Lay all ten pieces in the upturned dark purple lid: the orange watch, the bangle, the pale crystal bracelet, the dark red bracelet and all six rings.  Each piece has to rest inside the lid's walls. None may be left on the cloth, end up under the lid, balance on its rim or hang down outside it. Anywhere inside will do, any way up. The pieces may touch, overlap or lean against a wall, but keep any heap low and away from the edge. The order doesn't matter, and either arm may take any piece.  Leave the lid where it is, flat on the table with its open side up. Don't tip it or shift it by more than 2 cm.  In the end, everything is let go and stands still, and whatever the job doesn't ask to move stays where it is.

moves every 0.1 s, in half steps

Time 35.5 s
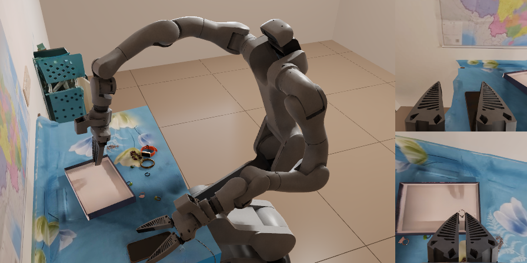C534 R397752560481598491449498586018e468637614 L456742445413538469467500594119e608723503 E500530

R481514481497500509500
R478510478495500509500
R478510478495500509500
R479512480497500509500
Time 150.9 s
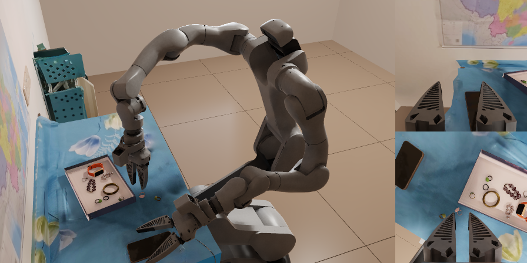C534 R444754528499600499418500557041e474643592 L456742445413538469467500594119e608723503 E500530

R506490489500496500500
R510494491
R510496497502496501500
R510496497
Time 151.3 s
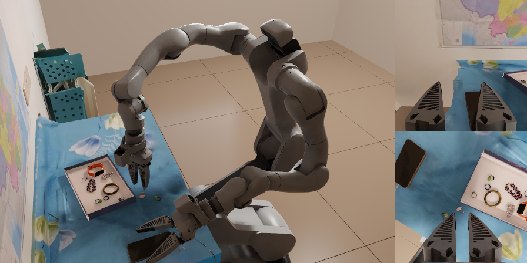C534 R446753527500600500418500557041e475641591 L456742445413538469467500594119e608723503 E500530

R508496494500496500500
R506496494500496500500e506490489
R502494494e506492489
R500490487
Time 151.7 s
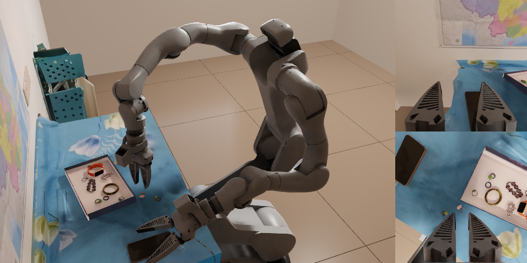C534 R447754529500600501417500556041e475640590 L456742445413538469467500594119e608723503 E500530

R500494487
R502496488
R502496488
R501496490
hold
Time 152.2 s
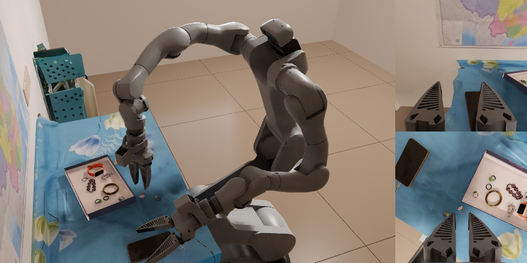C534 R447753527500600500417500555041e475640590 L456742445413538469467500594119e608723503 E500530

hold
hold
hold
hold
R502510501
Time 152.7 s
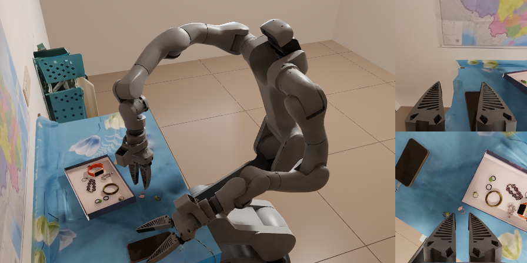C534 R447753527500600500417500555041e475640590 L456742445413538469467500594119e608723503 E500530

R500520500
R499524497
R499522496
R499520497
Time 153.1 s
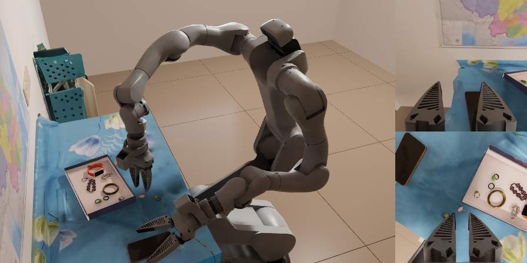C534 R448757527500600500416500555041e475643590 L456742445413538469467500594119e608723503 E500530

R498518499
R499512497
R499512497
R497512497
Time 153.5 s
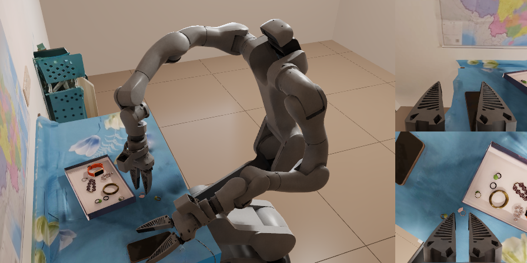C534 R448759527500600500416500555041e475644590 L456742445413538469467500594119e608723503 E500530

R496514499
R498512499
R499512497e505500491
R498512499e506500489
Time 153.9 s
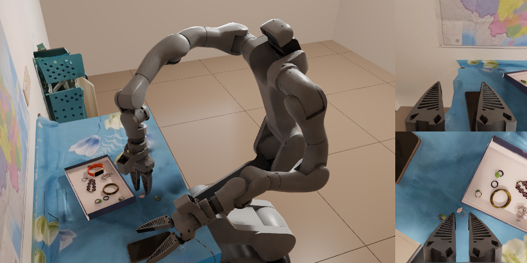C534 R448762528500600501416500555041e475645590 L456742445413538469467500594119e608723503 E500530

R499506491
R496504492
R497504495
R497506497
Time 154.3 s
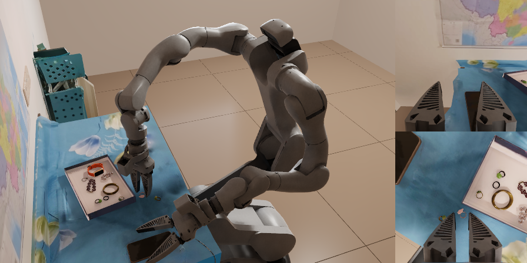C534 R448763527500600500416500555041e476646589 L456742445413538469467500594119e608723503 E500530

R496510499
R498512499
R498508499
R498506499
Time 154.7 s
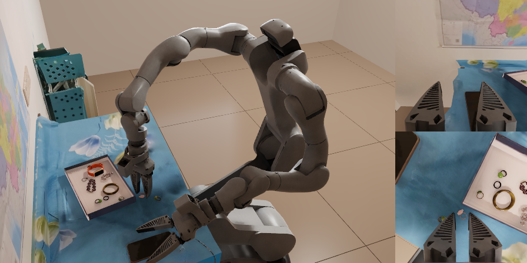C534 R448765527500600500417500555041e476646589 L456742445413538469467500594119e608723503 E500530

R498508499
R498506499
R496502499
R496502499
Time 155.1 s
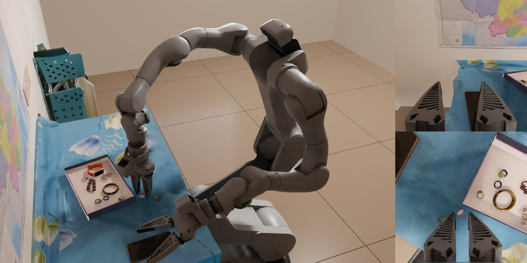C534 R448765527500600500417500555041e476647589 L456742445413538469467500594119e608723503 E500530

R496502499
R498502499
R496502499
R496502499
R498502499
R498502499500500500495
R496502499500500500495
R496502499500500500493
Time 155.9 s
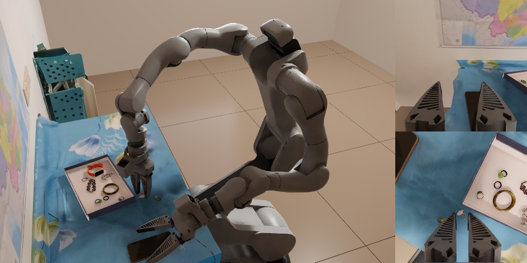C534 R447765527500600500416500555036e476647589 L456742445413538469467500594119e608723503 E500530

R500502500500500500493
R500502500500500500493
R500498500500500500493
R499498497500500500493
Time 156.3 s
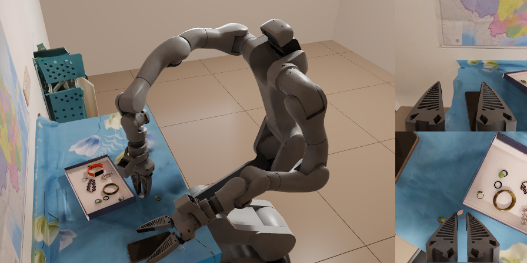C534 R448765527500600500416500555027e476647588 L456742445413538469467500594119e608723503 E500530

R498498499500500500493
R498498499500500500493
R500498500500500500495
R500498500500500500495
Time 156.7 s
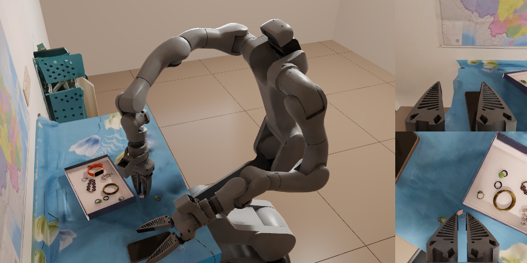C534 R448765527500600500416500555025e476647588 L456742445413538469467500594119e608723503 E500530

R498478499500500500506
R496458499
R484436497
R470422494
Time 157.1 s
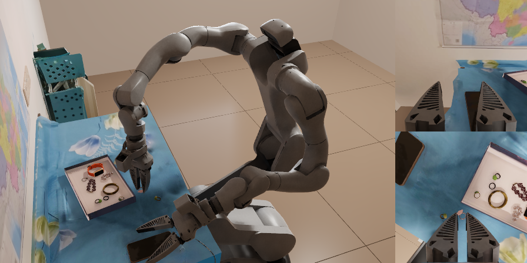C534 R446756527501600501416500555025e476643588 L456742445413538469467500594119e608723503 E500530

R474448495
R493480496
R501496496
R501498496
R501498496
hold
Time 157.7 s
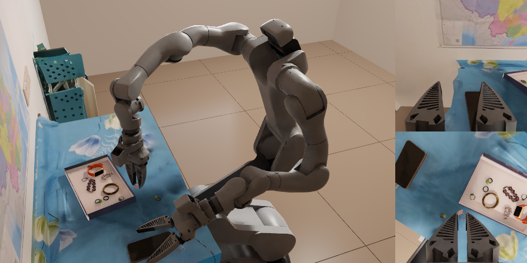C534 R444752527500600501416500555025e477642587 L456742445413538469467500594119e608723503 E500530

hold
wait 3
R487500500499490502500
R475500498500480506500
R484502499501484504500
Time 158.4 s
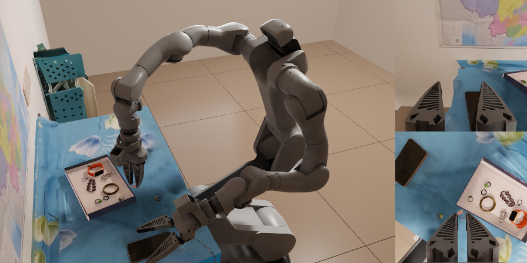C534 R441752527498600501412498548025e477642586 L456742445413538469467500594119e608723503 E500530

R483502494499484504500
R474500495498480506500
R472500495500476506500
R470500496499476508500
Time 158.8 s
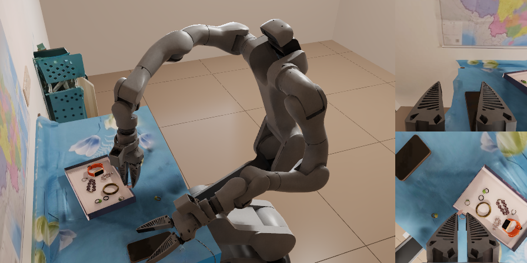C534 R436752526494600500406494535025e477641586 L456742445413538469467500594119e608723503 E500530

R470502494499476508500e498480506
R469502498500476506500
R470498494499476508500
R472500495499476508500
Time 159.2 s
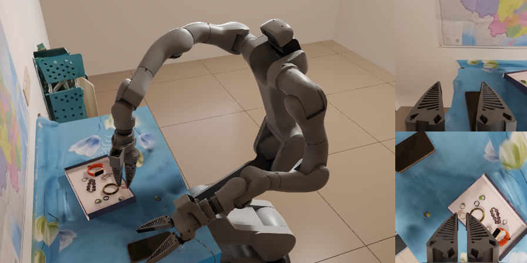C534 R430752526488599498402489518025e477637587 L456742445413538469467500594119e608723503 E500530

R469500498500476506500
R469500498500476506500
R469500498497476508500
R469502498498476506500e488500521
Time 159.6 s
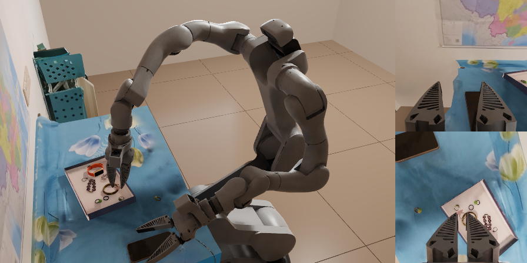C534 R423751525484599496401484501025e476635590 L456742445413538469467500594119e608723503 E500530

R468500500500478506500e489504520
R475506498500478506500
R478508497498476506500
R473506499500474506500
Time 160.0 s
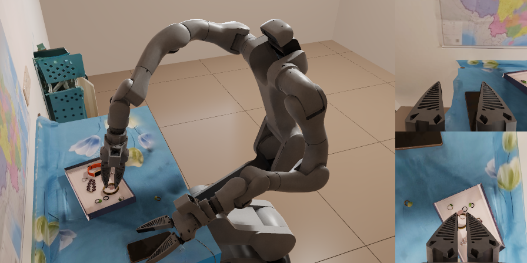C534 R417752524480598492403479485025e474635593 L456742445413538469467500594119e608723503 E500530

R471504499500474506500
R477502499500478506500
R477504499500476506500
R473504499499472508500
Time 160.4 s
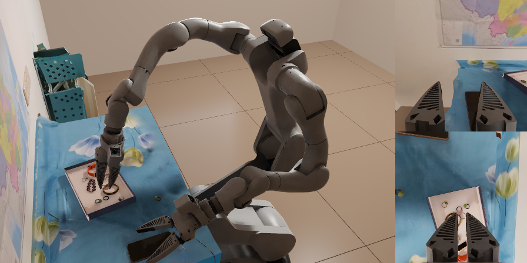C534 R412752524477597489408474470025e473634596 L456742445413538469467500594119e608723503 E500530

R481504500498478506500
R479506499498476506500
R473508499499468508500
R473510497499468508500
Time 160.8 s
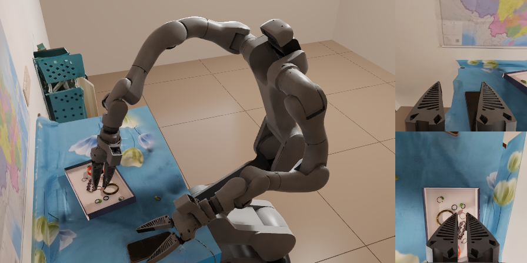C534 R407753524474595484417469453025e472633599 L456742445413538469467500594119e608723503 E500530

R476512496499472508500
R484512499501482504500e492518518
R489520501500492500500e492528510
R490530505
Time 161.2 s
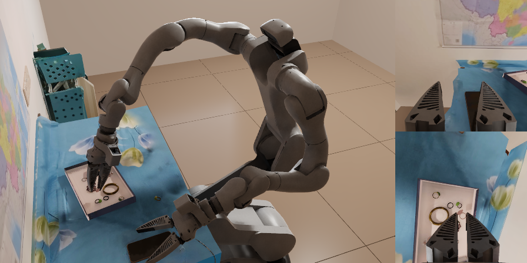C534 R403754522472594480426466442025e471636602 L456742445413538469467500594119e608723503 E500530

R488536504
R489536502
R491536501
R497526501
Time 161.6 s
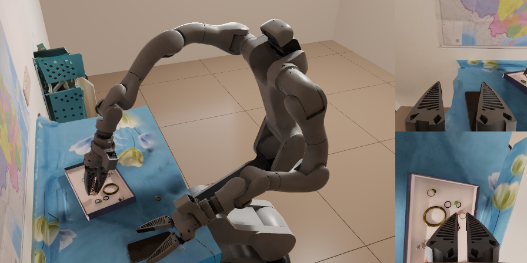C534 R399759522472594480425466443025e471642601 L456742445413538469467500594119e608723503 E500530

R503520503
R503518503
R503514503500500500514
R503510503500500500513
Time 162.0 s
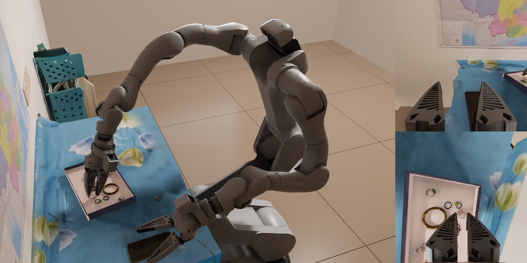C534 R400761522472594480426466443032e471644601 L456742445413538469467500594119e608723503 E500530

R503508503501500498509
R499504504
R501506503
R506508502
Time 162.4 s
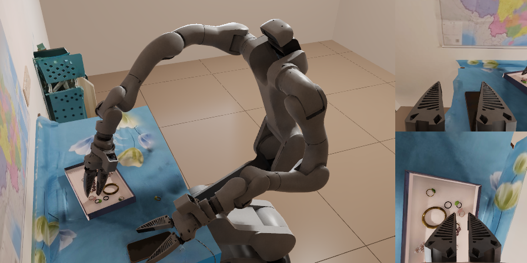C534 R399761523473594480425466443036e471643601 L456742445413538469467500594119e608723503 E500530

R516478501
R525446500
R520444498500498500500
R518464496502496501500
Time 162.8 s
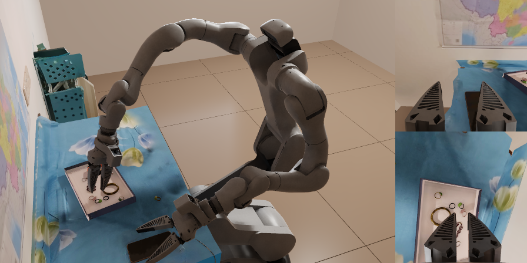C534 R404755523474595481426467441036e471636602 L456742445413538469467500594119e608723503 E500530

R522480497503496497500
R527482496503496497500e501490504
R527482494503494497500
R524486504503496497500
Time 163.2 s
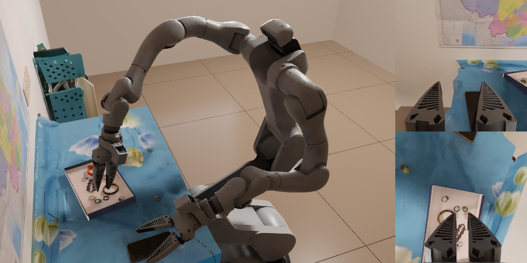C534 R410753522477596482427471438036e471634603 L456742445413538469467500594119e608723503 E500530

R513486500503498499500
R516490497503496497500
R525492496503496497500
R528492493503494497500
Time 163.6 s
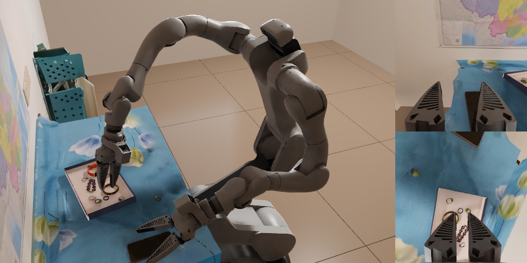C534 R415752523480597484429474435036e471632602 L456742445413538469467500594119e608723503 E500530

R529492495503494497500
R529494495503494497500
R530494493503494497500
R530494493503494497500
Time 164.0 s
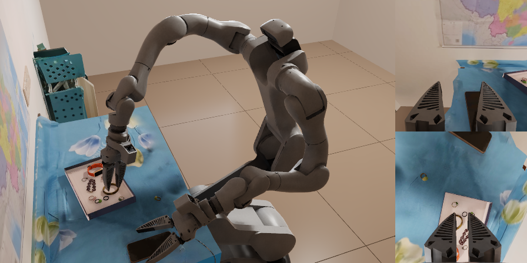C534 R420752523482597486430477432036e472630601 L456742445413538469467500594119e608723503 E500530

R519494494
R521494494501496498500
R527494496501496496500
R529494495503494497500
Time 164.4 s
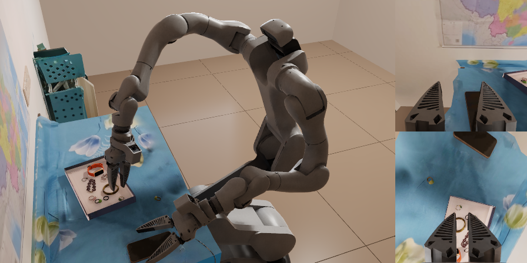C534 R425752523484598487432480429036e473628601 L456742445413538469467500594119e608723503 E500530

R530496493503494497500
R532496492503494497500
R532496494503496497500
R531496496503496497500e500500500
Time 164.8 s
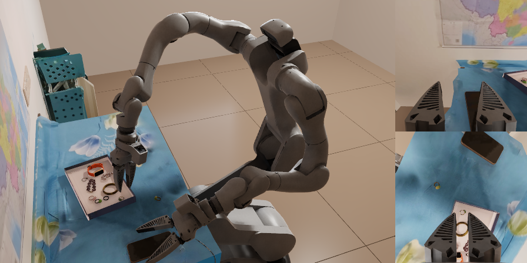C534 R431752522487599489434483426036e473627600 L456742445413538469467500594119e608723503 E500530

R520496498e499502504
R516500501501498496500
R525502500503496497500
R530500498503494497500
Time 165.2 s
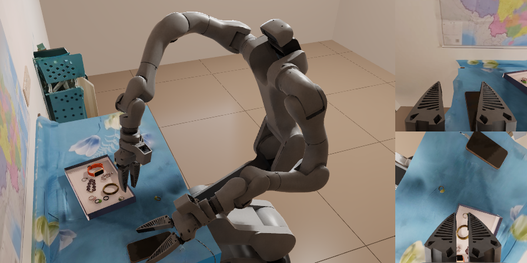C534 R436752522489599491436486424036e473627599 L456742445413538469467500594119e608723503 E500530

R530498498503494497500
R528496497503496497500
R531496496503494497500
R531496496503494497500
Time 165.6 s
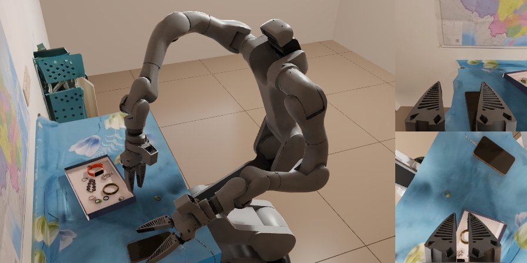C534 R442752522492599493439489422036e474626598 L456742445413538469467500594119e608723503 E500530

R518496496
R520496496503498499500
R527496496503496497500
R531496496503496497500
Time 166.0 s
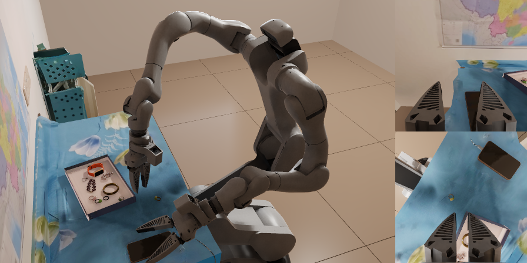C534 R447752521494600495441492420036e475625597 L456742445413538469467500594119e608723503 E500530

R529496495503496497500
R529496495503496497500
R525496496501496496500e498504499
R522498497501496496500e498504499
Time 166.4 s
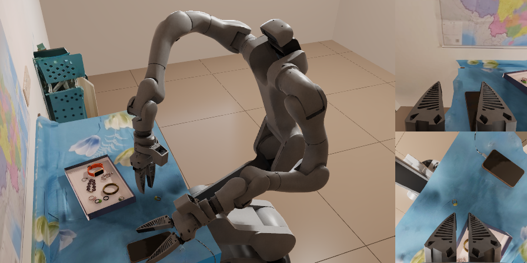C534 R452752520496600496443494418036e475625596 L456742445413538469467500594119e608723503 E500530

R516502501
R516502501503498499500
R517498499
R516496497503498499500
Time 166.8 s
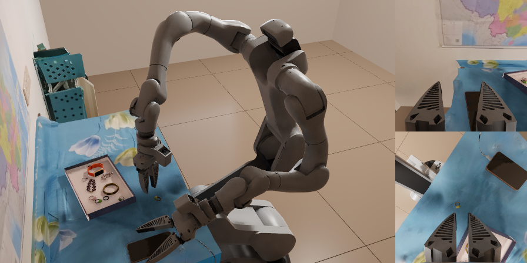C534 R455753521497600497444496417036e475625595 L456742445413538469467500594119e608723503 E500530

R512496496
R510496495501498498500
R510496497
R511496498
